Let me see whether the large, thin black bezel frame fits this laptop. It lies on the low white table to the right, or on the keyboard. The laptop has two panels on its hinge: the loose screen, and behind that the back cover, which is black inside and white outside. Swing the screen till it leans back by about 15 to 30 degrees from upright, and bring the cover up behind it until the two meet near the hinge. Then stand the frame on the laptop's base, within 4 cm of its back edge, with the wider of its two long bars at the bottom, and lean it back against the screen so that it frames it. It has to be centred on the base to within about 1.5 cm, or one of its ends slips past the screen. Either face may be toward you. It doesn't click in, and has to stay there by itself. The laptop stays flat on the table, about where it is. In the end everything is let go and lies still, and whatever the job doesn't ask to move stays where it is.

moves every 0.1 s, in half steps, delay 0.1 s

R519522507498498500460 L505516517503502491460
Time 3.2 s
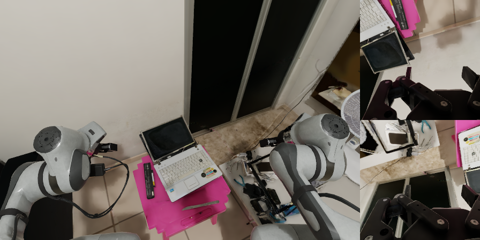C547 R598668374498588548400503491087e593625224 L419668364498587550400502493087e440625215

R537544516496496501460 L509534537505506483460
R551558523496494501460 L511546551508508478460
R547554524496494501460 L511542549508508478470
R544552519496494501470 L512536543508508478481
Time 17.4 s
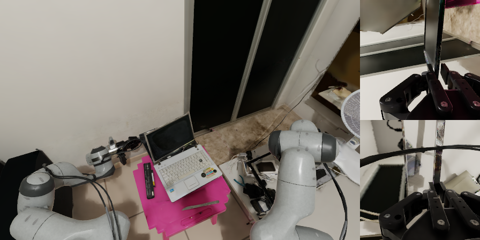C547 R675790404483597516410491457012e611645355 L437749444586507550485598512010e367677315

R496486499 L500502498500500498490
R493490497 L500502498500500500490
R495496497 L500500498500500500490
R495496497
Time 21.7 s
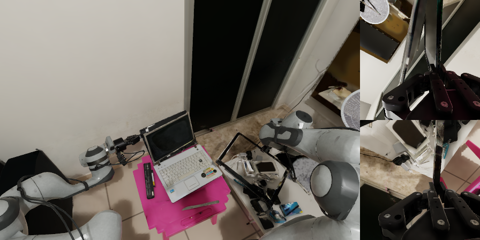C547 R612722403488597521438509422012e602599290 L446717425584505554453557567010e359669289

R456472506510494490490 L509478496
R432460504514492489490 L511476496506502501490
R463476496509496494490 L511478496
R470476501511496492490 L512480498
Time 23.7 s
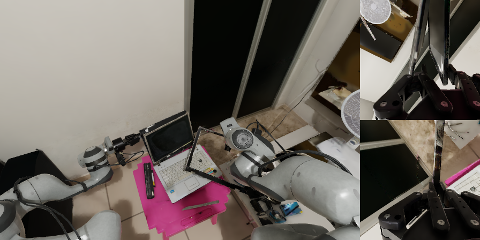C547 R561695404511576564467564430012e585601264 L445713423584503554454554570040e359667285

R448474507516492489490 L465502476
R428466505522492488490 L451502466
R458478503515496491490 L465504476
R459484507513494494490e480504500 L470506481
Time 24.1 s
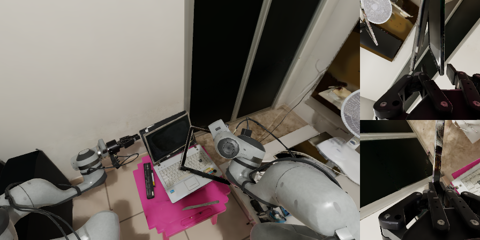C547 R550690405513568573476573436012e579603261 L438712418585502553454554570040e359664279

R445482510515490491490e474504503 L466506480
R423476510519488491490 L448502471
R427484511517488491490 L443500463
R427488515515484493490 L450504468
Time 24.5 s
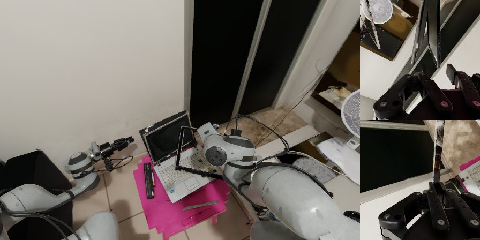C547 R537686406511558580486581443012e572604261 L429712412585502553454554570040e359661272

R429494515513484496490 L454506472
R430498519512482498490 L452504472e506496464
R424504520512480498490 L450502470e506496462
R426508519512478498490e410534518 L450502468
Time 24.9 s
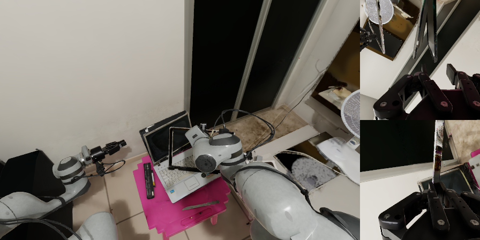C547 R523686409502551586496586449012e562607263 L420712406585503553454554570040e360659265

R454504514508486499490e437526509 L469504483
R453508512506486499490 L489506496
R440512515506480499490 L503506506
R423514524506474501490 L499506506
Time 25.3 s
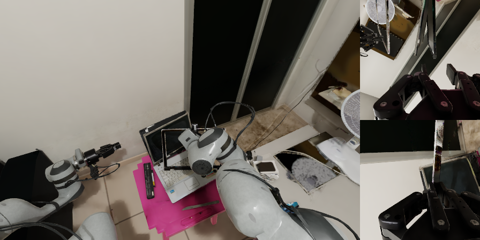C547 R512688411492546589503589454012e555609268 L417712404585503553454554571040e361659261

R451508521505484503490 L494504503
R457514520502482502490 L494504503
R443514520506476499490 L498504502
R434512526507474503490
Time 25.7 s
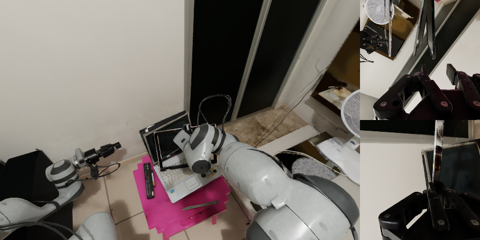C547 R500690415478542588510591459012e566603285 L416712404585503553454554570040e361659262

R458516540502476502490
R464514535502474500490
R464508535503476504490
R484510525500486502490e565522580
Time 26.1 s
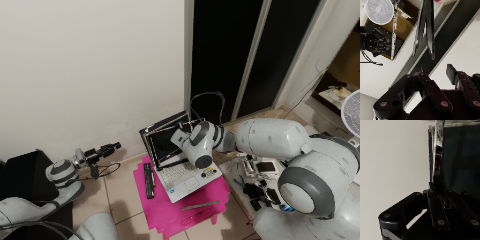C547 R494693422464540584515591463012e585602308 L416712404585503553454554570040e361659262

R480502516502488500490e512514532
R473490509504488499490
R487504519500488502490
R498512521498490500490
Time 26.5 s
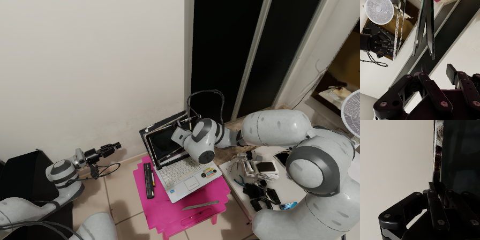C547 R491694425458539582519592465012e593606319 L416712404585503553454554570040e361659262

R488502514500490500490
R483496509500490502490
R490500512500490502490
R495506515498492500490
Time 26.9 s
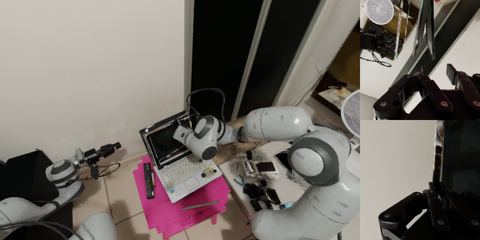C547 R489695428452539579520592467012e597610326 L416712404585503553454554570040e361659262

R494502509
R492496501e517512515
R496496499e516508509
hold
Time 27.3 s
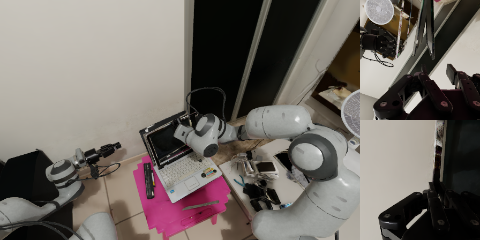C547 R488695429451539578521592467012e599612329 L416712404585503553454554570040e361659262

hold
R498496498
hold
hold
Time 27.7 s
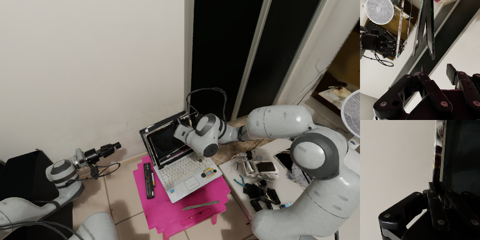C547 R488695429451539578521592467012e600612330 L416712404585503553454554570040e361659262

hold
hold
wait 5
L528508507500498502540
L555514513503496504540
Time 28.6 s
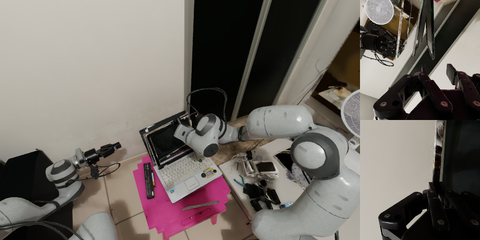C547 R488695429451539578521592467012e600612330 L417713404584504553453554570043e360660263

L572518518503494504540
L566514519502494502531
L562512517502496502521
L562512517502496502511
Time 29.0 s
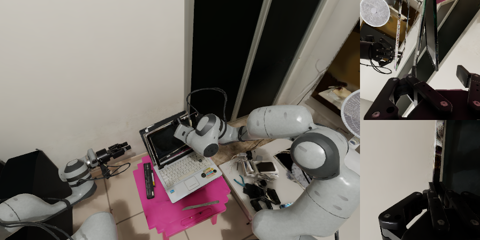C547 R488695429451539578521592467012e600612330 L431717408583505556450552570082e359664268

L565512521
L565512521502494502500
L549508516e494544523
L538502518
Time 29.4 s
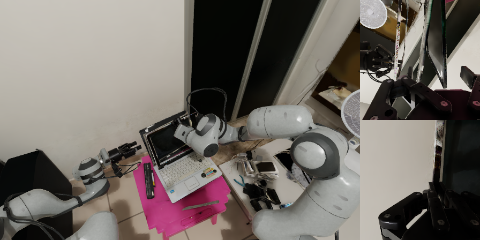C547 R488695429451539578521592467012e600612330 L445720412581506558447551568083e358671274

L528496521
L533498527
L538500532
L522496519500500500469
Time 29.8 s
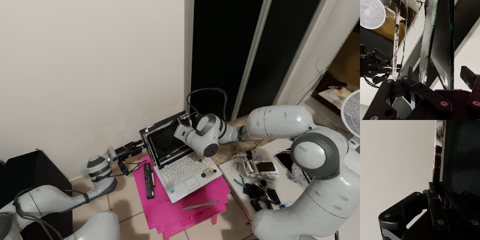C547 R488695429451539578521592467012e600612330 L452721416581506558448551569083e357675279

L505492503500498500469
L495490493502498498472
L497492494502500498483
L504492497502502498491e500494500
